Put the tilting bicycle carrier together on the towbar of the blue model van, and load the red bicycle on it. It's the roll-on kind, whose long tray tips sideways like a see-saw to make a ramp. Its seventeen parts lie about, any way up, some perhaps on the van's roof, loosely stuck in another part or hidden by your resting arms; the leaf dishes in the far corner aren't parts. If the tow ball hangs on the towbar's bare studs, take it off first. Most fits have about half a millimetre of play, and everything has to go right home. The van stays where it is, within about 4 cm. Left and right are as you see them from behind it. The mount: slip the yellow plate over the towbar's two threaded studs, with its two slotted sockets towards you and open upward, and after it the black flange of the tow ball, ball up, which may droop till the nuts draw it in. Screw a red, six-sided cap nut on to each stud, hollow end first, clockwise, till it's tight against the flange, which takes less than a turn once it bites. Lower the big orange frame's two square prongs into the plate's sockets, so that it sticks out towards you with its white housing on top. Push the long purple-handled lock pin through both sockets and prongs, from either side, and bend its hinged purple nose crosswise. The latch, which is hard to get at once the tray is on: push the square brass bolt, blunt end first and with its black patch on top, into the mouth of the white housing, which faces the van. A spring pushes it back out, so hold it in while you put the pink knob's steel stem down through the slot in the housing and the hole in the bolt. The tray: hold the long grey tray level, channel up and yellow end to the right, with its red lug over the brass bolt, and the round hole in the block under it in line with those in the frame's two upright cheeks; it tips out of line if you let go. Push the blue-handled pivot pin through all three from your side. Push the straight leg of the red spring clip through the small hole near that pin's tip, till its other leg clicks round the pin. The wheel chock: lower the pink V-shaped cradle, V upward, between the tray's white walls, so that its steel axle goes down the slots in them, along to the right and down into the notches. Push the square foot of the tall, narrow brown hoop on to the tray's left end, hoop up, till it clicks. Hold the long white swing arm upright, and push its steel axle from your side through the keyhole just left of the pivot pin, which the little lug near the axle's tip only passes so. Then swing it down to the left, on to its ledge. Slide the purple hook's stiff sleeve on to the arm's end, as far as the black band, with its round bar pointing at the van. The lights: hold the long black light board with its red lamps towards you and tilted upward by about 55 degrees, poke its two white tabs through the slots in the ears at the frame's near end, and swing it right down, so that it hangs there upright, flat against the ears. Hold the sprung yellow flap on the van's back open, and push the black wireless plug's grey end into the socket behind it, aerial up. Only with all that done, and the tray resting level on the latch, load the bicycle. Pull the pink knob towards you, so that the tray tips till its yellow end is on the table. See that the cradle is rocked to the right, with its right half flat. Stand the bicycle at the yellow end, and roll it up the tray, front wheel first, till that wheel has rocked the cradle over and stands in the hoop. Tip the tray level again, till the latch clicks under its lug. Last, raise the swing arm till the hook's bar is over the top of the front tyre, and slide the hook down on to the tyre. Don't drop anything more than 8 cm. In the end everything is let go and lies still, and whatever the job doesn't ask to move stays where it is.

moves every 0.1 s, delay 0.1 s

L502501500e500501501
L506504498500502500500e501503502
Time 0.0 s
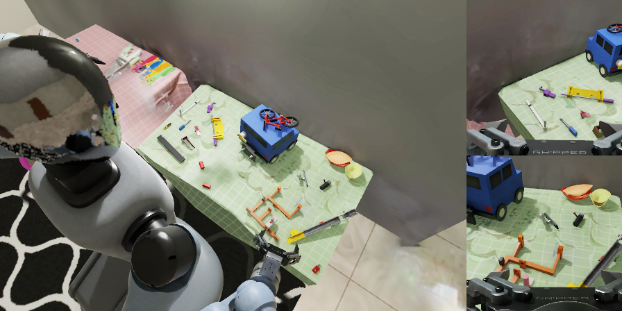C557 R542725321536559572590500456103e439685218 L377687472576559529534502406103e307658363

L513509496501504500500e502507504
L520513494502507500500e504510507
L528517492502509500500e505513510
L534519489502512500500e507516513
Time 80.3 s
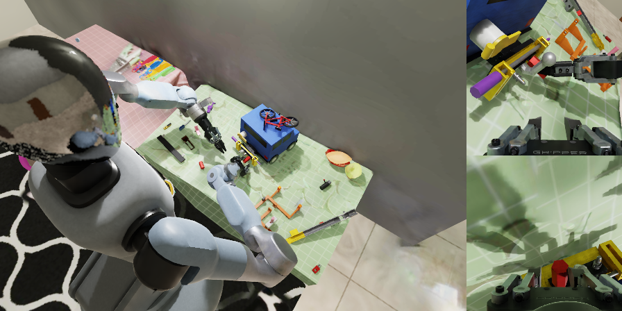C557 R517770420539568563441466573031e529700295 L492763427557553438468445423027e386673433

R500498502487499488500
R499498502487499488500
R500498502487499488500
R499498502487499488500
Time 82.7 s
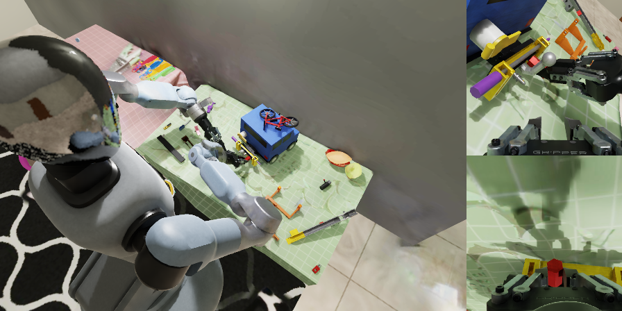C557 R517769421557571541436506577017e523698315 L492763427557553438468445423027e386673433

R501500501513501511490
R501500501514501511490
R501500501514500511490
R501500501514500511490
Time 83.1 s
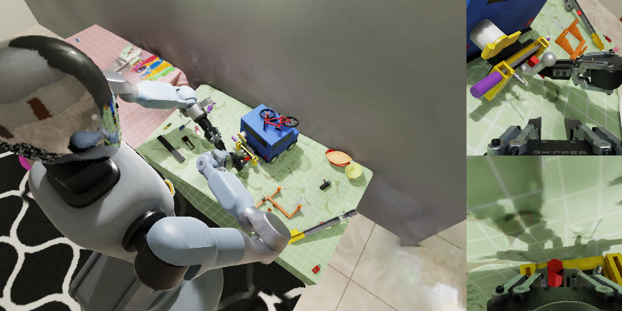C557 R517769421544569557438477575017e528699301 L492763427557553438468445423027e386673433

R501500501514500512490
R501500501514500512490
R501500501513501511490
R501501501513501511490
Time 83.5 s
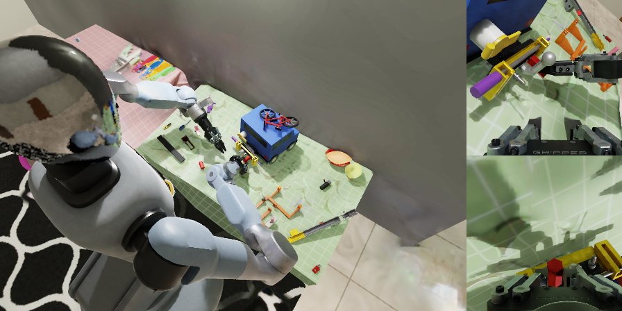C557 R517769422532563571445452568017e529700288 L492763427557553438468445423027e386673433

R501501501514500511490
R501501501514500511490
R501501501513501511490
R501501501513501511490
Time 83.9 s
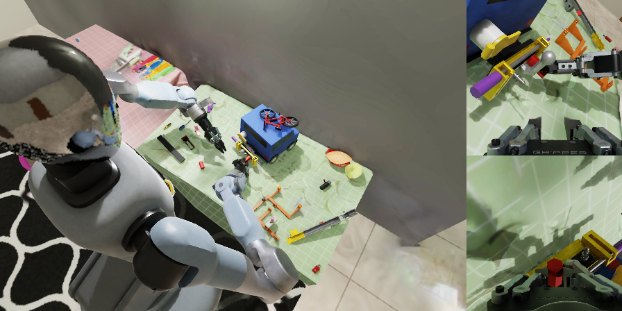C557 R517769422524553581453433557017e528702279 L492763427557553438468445423027e386673433

R501501501514500512490
R501501501514500512490
R501501500513500511490
R501501500513501511490
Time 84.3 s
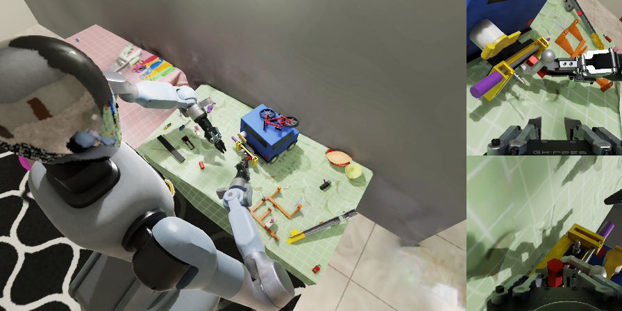C557 R517769422515538591466415541017e524704273 L492763427557553438468445423027e386673433

R502501501513501511490
R502501501513500511490
R501501501513500511490
R501501501512501510490
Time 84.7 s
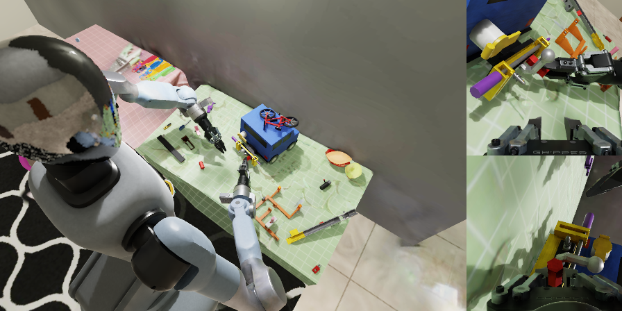C557 R517768422510521597482404523017e519708270 L492763427557553438468445423027e386673433

R502501501509501508490
R502501500507501506490
R501501500504501503490
R501502501
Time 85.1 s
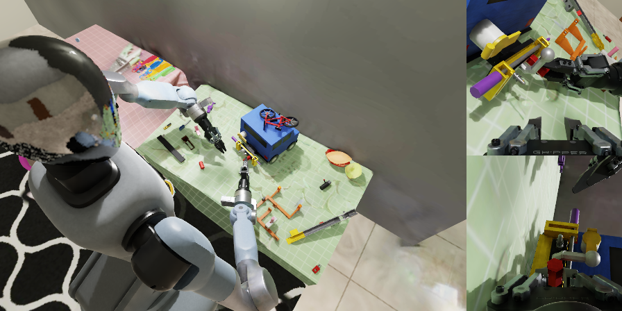C557 R517768423510512599490401513017e515710271 L492763427557553438468445423027e386673433

hold
hold
hold
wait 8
R500501500500500501514
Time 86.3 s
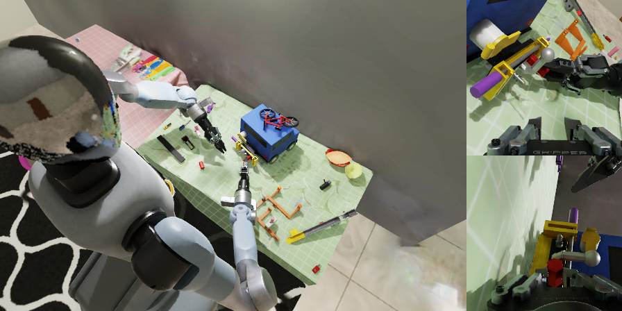C557 R517768423510511599490401512017e514711271 L492763427557553438468445423027e386673433

R499501500500500501510
R499501500497500498507
R500501499493500494500
R499498500490500491500
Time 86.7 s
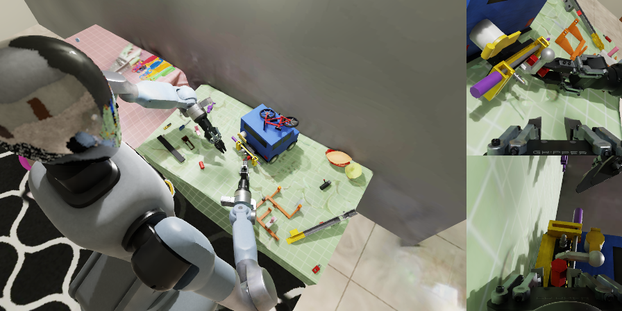C557 R517769422510516598487402518026e516710271 L492763427557553438468445423027e386673433

R498498500487500489500
R497497500486499488500
R497497500486499489500
R497498501486499489500
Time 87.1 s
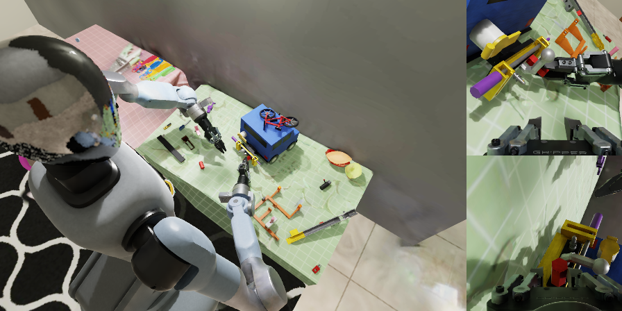C557 R517770422515535593471412538026e522706272 L492763427557553438468445423027e386673433

R497498501486499488500
R498497500486499488500
R498497500487499489500
R497498501487499489500
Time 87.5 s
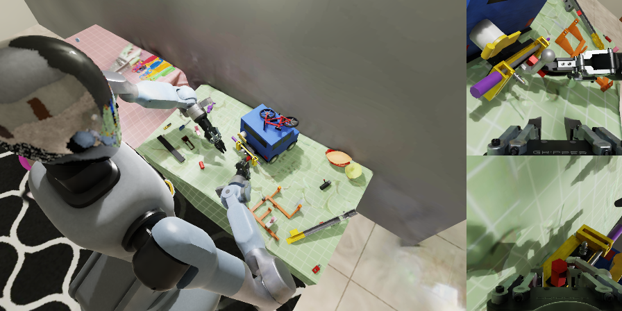C557 R518770422522551583456429555026e527702278 L492763427557553438468445423027e386673433

R497499501486499488500
R498499501486499488500
R498499500486499488500e500499526
R498499500486500488500e498500528
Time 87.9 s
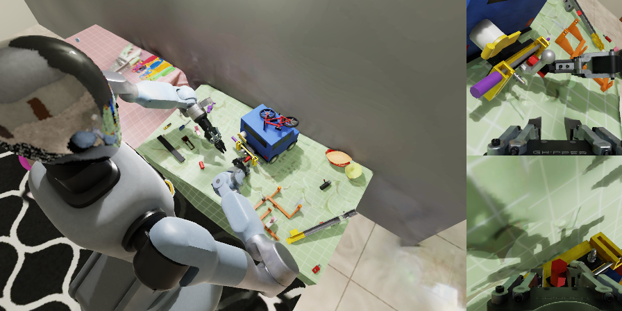C557 R518770421533562571445452568026e529700288 L492763427557553438468445423027e386673433

R498499501486500489500
R499499501486499488500
R501498501486499487500
R500500501485499488500
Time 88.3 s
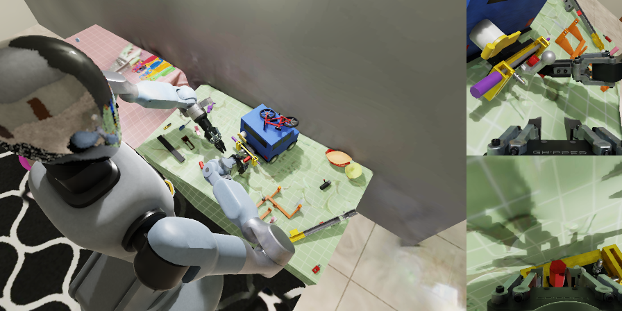C557 R517770420546570554438481576026e527700303 L492763427557553438468445423027e386673433

R500500502486500488500
R502499502486500488500
R501500501485499488500
R502500501488500490500
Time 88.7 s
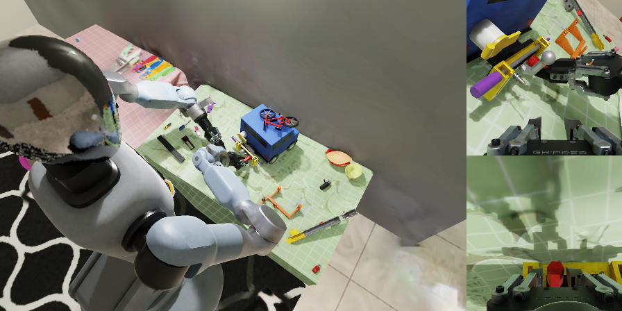C557 R517769421558571540437508577026e523699315 L492763427557553438468445423027e386673433

R501501500491500492500
R502502499495500496500
hold
hold
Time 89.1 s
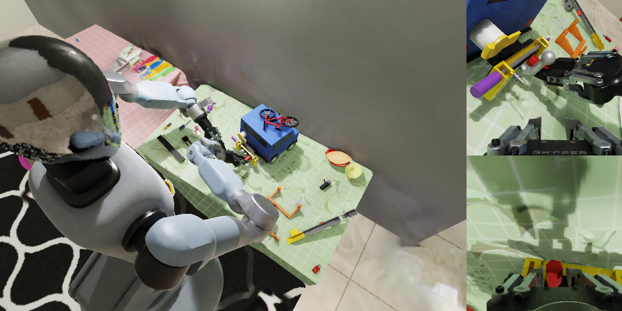C557 R518769421562570535438516576026e520698321 L492763427557553438468445423027e386673433

hold
hold
R500500500500500500484
R500500500500500500484
R500500500500500500489
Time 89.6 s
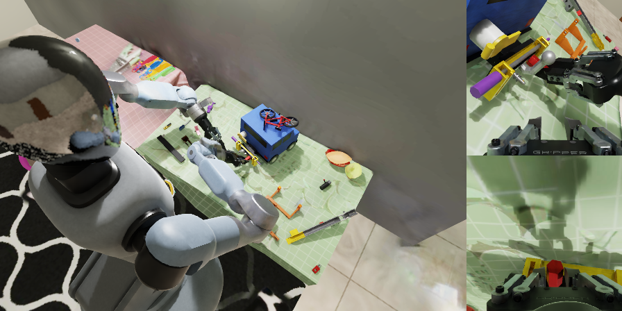C557 R518769421561570535438516576019e520698321 L492763427557553438468445423027e386673433

R500500500500500499493
R500500500503500502493
R501500501506500504493
R500499501509500507490
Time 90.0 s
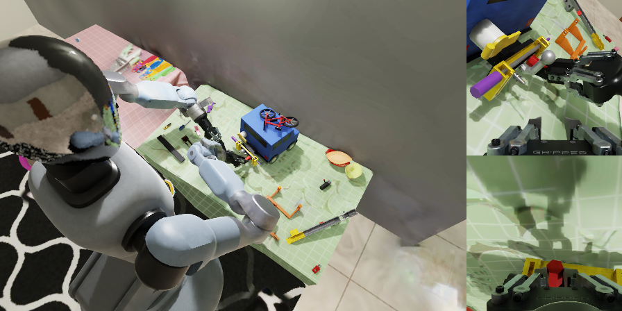C557 R518769421560571538437511577019e522698318 L492763427557553438468445423027e386673433

R500499501512500510490
R500499501514500511490
R500499501514500511490
R500499501514500511490
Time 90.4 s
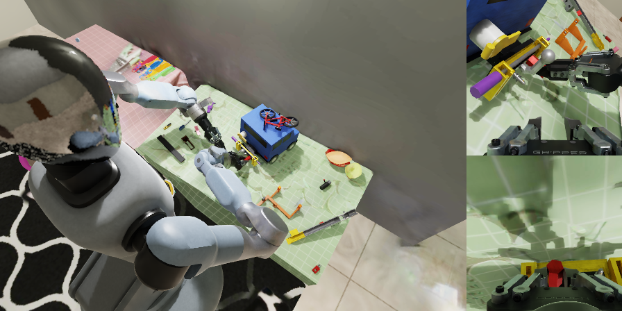C557 R517769421547570553437484576018e527699305 L492763427557553438468445423027e386673433

R500499501514500512490
R500499501514500512490
R500499501514500511490
R500499501514500511490
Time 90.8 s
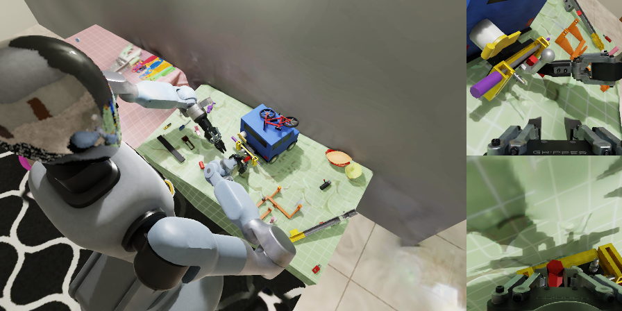C557 R517769422536566566441461571018e529700294 L492763427557553438468445423027e386673433

R500500501514501512490
R501500501514501512490
R501500500513500511490
R501500500513500511490
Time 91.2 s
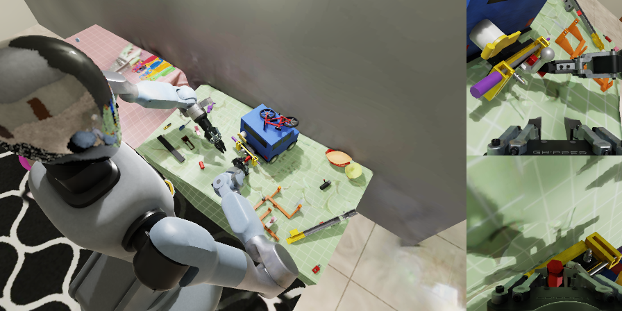C557 R517769422524555580451435559018e528702281 L492763427557553438468445423027e386673433

R501500500514501511490
R501500500514501511490
R501500500513500511490
R501500500513500511490
